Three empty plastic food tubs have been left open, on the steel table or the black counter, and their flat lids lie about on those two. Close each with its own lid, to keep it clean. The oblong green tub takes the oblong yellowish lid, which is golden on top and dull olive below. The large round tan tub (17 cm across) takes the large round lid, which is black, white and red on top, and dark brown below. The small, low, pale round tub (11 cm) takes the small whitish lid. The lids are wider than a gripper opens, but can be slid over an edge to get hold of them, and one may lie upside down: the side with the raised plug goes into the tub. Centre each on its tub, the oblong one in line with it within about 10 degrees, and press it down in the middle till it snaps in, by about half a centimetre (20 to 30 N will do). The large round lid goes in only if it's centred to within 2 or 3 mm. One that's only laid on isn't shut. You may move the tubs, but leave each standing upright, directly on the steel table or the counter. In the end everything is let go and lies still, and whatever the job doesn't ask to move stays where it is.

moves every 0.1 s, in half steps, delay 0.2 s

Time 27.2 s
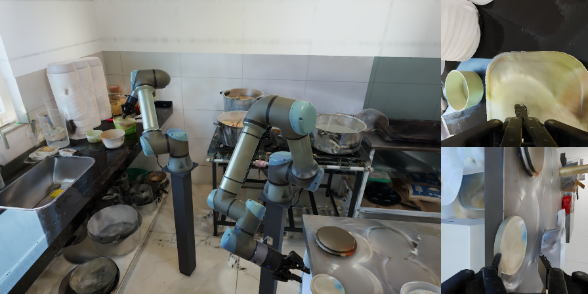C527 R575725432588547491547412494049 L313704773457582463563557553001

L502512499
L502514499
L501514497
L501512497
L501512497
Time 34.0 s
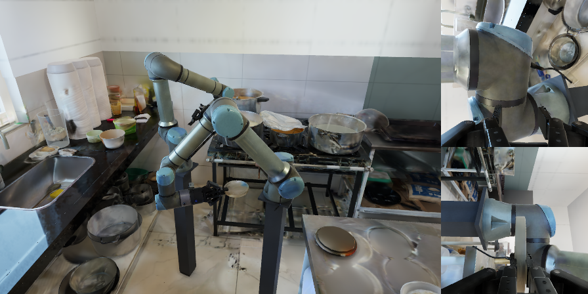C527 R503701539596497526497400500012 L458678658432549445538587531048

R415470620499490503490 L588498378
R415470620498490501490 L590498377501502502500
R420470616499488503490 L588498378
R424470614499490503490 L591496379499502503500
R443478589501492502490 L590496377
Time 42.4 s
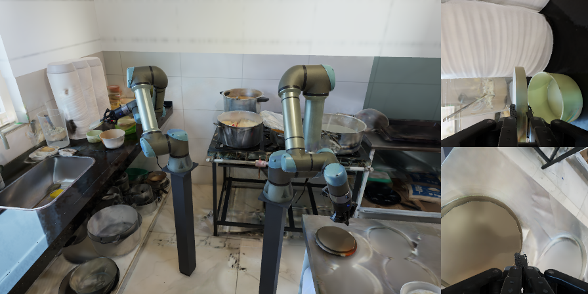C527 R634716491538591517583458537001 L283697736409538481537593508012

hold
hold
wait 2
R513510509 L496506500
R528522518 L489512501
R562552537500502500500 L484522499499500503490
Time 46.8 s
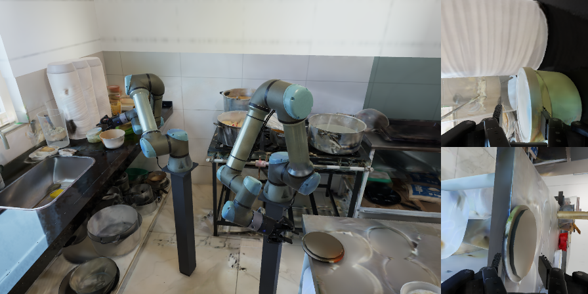C527 R578727481592540501540408500049 L279709735407533481532594506047

R537560494502500435500 L533480509504500480470
R549542496502500453500 L519472507507500463470
R555518498501498479460 L491472500514500445460
R553508499500500491460 L471482494513500439470
R531500501500500500460 L435502489515500438483
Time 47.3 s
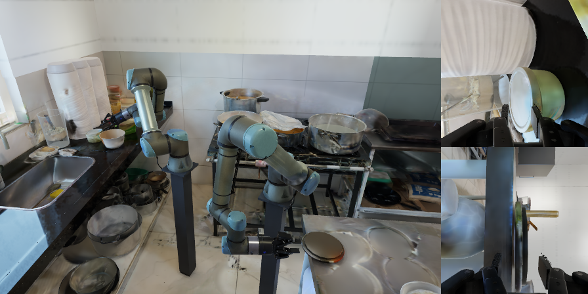C527 R586738480600499502499400500049 L284705736415550482550586509017

R513500500500500500468 L415518485513500443493
R500502500500500500484 L422524486511500457500
R503500501500500500490 L448518489506500471500
R503500501500500500490 L478510495502500486500
R500500500500500500490 L490502498
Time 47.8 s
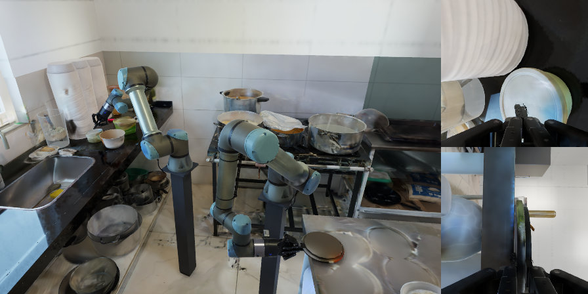C527 R590738480600499502499400500011 L270708733442581489579559516001

hold
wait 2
L498502501
L498508501
L498512501
L498510501
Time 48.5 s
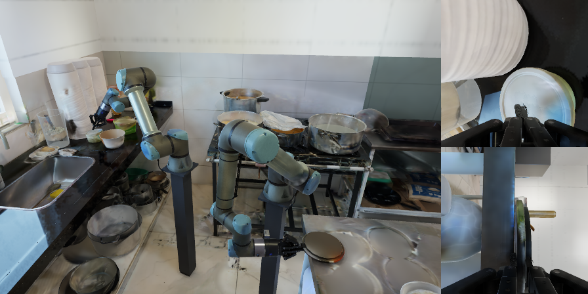C527 R590738480600499502499400500011 L269709733444582489581557516001

L498510501
L498510501
L498508501
L497506499
L499506498
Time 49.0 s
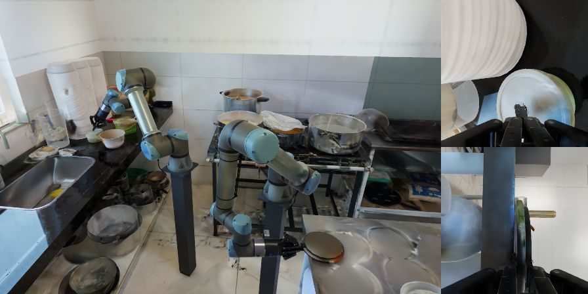C527 R590738480600499502499400500011 L268711733444582489581557516001

L499506498
L500506500
L500508500
L500508500
L500506500
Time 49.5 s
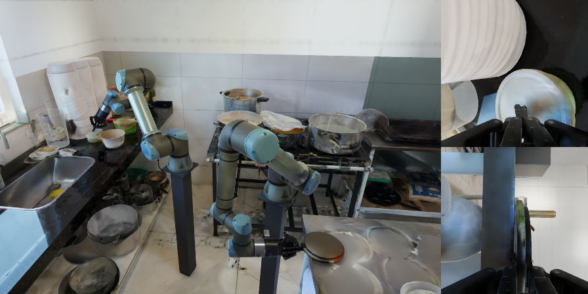C527 R590738480600499502499400500011 L268712733444582489581557516001

L502506499
L502506499
L502506499
L500506500
L500508500
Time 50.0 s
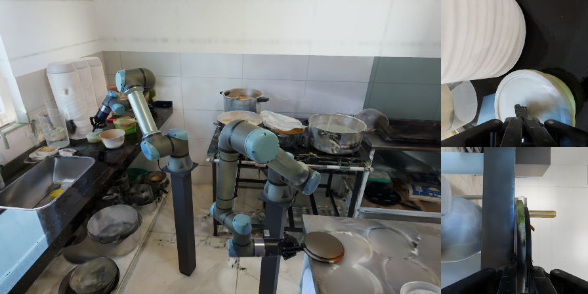C527 R590738480600499502499400500011 L268713733444582489581557516000

L502508499
L502508499
L502508499
L502508499
L502510499
L502508499
L502506499
L502504499
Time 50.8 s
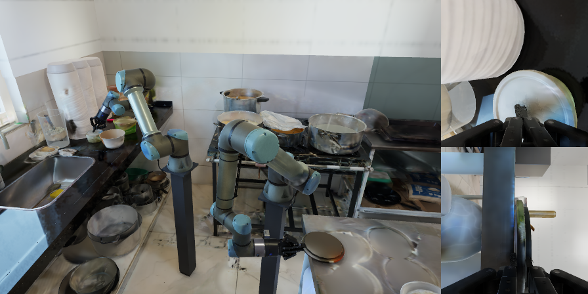C527 R590738480600499502499400500011 L268714733444582489581557516000

L502504499
L502504499
L502504499
L502504499
L502504499
L502504499
L502504499
L502504499
L501506497
L501506497
L501508497
L503508496
L503510496
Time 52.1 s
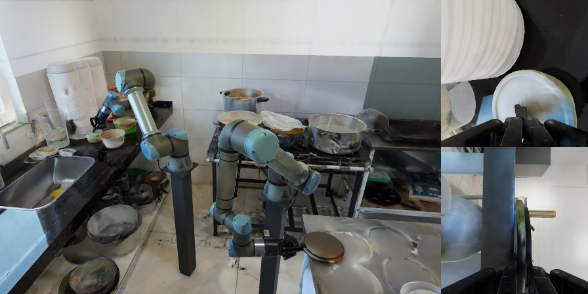C527 R590738480600499502499400500011 L268714733444582489580557516000

L503510496
L503510496
L503512496
L503512496
L500500500500500500500
hold
L500498500
hold
R496482502 L504480498
R494464501497500499490 L506460499
R467446514481496498490 L540432496500494500500
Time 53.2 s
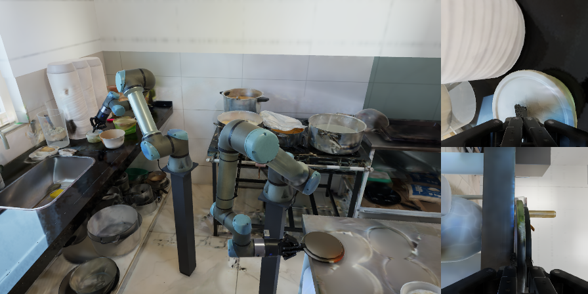C527 R590738480600499502499400500011 L268714733444582489580557516000

R441444526468494498490 L573418496497488499500
R402444545447492496490 L613416486496484500500
R385444552437490494490 L627424479495482498500
R368448558425490491490 L639436467496480500540
R368452558423490492490 L639440462494480501540
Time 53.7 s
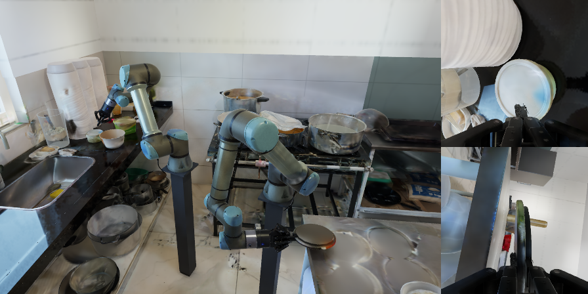C527 R578727485600498506497402522011 L282700731445582483580557521000

R366458557421492493490 L640452455492482502540
R367462556420492496490 L642458454490482502534
R369468556420492494490 L642468450491482504521
R372470557419492492490 L643474447491484504508
R378470560420490489490 L644482445491486504500
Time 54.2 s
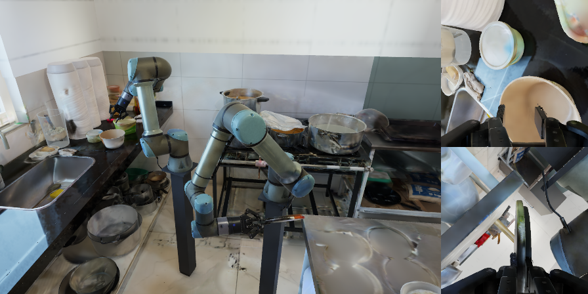C527 R545717500599500515488438577011 L317689721449580468575560529048

R381470567421490489490 L646486444488486503500
R391466578422488484490 L646492444488486503500
R397462587423488481490 L643494443489486505500
R408456599424486474490 L643494443489488505500
R412454608425484472490 L643494443488488508500
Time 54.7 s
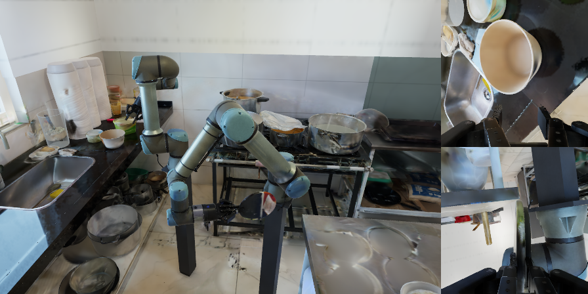C527 R519709516597501523477496597011 L350686708451575456570564532048

R422452619427482468490 L643494443490490507500
R429452625429482467490 L642494441491490509500
R433454629430484465490 L642490439491492509500
R434456631430484465490 L643488438492492511500
R430462633430484465490 L643488438492492511500
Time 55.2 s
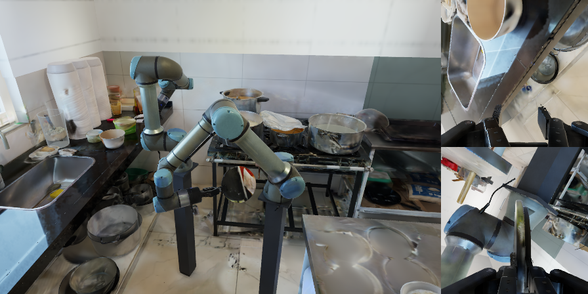C527 R501699542593495536472555579011 L382685694451568445563571532048

R430468633430482465490 L641488437494492512500
R425472631430482465490 L640486436494492512500
R422476630428482466490 L639486434496492511500
R423480621434482469490 L639486434498494510500
R424482616439484469490 L638486432498494510500
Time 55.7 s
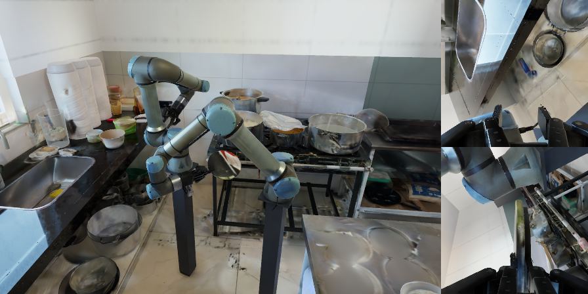C527 R485692572585494552486593533011 L415682680449560439554578531048

R444486582457488479490 L637486430500494509500
R461490558471492485490 L636486428500494509500
R484496523488496494490 L636486427500494509500
R492496511495498498490 L636486427500494509500
L637486424500494509500
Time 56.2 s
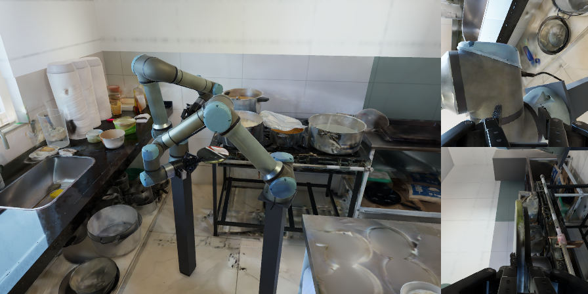C527 R474689590580500560500600501011 L446679664447556436547582533048

L634488423502494508500
L632488419500494509500
L632490419500492509500
L630490416500494509500
L629492412500494509500
